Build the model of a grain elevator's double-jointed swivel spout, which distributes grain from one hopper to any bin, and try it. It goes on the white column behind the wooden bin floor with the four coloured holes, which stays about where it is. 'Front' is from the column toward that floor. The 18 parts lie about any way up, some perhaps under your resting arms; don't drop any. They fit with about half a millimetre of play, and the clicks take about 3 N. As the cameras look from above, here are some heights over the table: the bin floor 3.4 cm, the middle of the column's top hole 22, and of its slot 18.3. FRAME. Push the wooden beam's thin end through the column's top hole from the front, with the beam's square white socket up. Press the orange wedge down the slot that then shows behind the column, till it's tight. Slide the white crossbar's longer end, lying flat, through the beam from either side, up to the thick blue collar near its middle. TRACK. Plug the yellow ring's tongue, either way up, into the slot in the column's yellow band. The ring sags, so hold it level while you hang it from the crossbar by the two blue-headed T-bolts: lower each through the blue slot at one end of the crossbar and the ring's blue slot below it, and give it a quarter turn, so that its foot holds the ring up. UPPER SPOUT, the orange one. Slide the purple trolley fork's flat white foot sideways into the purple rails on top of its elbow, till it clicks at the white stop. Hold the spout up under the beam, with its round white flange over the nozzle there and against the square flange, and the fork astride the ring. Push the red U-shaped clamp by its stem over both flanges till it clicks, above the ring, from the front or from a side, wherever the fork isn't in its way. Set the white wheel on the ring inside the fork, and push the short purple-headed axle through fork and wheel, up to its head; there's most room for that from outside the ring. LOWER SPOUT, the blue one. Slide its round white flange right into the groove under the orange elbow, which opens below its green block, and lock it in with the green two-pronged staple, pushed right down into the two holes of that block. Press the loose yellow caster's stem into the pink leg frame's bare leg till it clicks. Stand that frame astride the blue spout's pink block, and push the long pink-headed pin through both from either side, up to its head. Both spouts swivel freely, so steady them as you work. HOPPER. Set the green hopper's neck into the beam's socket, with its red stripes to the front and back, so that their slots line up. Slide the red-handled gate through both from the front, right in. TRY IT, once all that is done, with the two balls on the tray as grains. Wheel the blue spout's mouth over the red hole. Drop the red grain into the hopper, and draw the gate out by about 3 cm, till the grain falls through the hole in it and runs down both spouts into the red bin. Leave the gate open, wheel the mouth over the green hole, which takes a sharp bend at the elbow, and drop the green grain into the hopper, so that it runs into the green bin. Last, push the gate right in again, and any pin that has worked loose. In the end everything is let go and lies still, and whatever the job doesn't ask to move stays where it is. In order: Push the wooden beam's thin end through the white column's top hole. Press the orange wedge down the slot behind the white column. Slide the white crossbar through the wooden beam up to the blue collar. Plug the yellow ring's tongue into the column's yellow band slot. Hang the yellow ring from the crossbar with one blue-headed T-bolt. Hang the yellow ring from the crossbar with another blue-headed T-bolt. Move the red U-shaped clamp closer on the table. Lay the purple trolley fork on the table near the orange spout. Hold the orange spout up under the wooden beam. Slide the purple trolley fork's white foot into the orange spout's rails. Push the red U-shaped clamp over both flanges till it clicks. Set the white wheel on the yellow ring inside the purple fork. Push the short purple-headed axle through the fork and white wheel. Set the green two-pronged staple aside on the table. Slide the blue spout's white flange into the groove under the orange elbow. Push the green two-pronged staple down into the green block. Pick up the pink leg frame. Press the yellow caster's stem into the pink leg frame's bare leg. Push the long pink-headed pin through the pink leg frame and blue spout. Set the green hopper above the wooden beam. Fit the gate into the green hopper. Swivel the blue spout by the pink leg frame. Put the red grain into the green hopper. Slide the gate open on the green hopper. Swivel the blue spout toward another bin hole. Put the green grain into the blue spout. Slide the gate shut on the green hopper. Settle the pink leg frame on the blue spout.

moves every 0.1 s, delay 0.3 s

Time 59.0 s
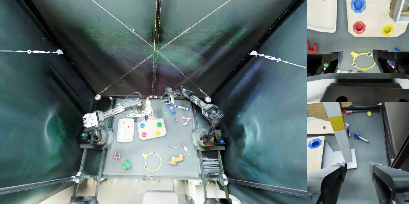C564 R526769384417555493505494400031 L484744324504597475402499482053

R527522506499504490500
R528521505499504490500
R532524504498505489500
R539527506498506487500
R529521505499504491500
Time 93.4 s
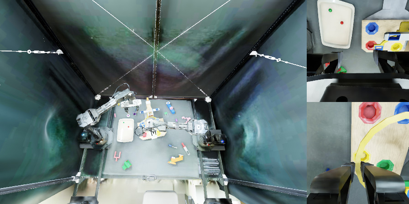C564 R508770310505600499524498403007 L466745343502597476401498484053

R497484515501502503494
R497487513501501503494
R496489512501501503494
R496491512
R496492513
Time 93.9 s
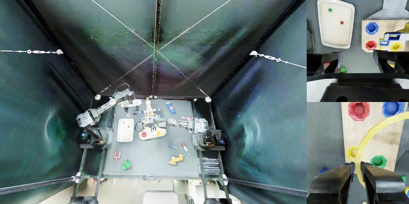C564 R508767316504600499520499402007 L466745343502597476401498484053

R497494513
R497493511
R498494508
R498494506
R498494506
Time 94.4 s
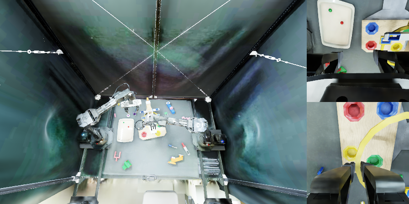C564 R507766319503600500519499402007 L466745343502597476401498484053

R497494505
R498494506
R498495505
R499496502
hold
hold
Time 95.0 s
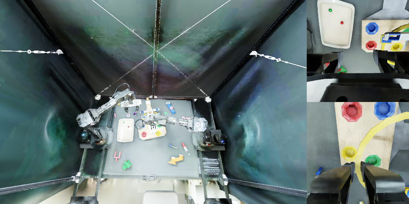C564 R507765320503600500519499402007 L466745343502597476401498484053

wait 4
R501498500500499500494
R501497501500498500494
R501498500
hold
R500498502
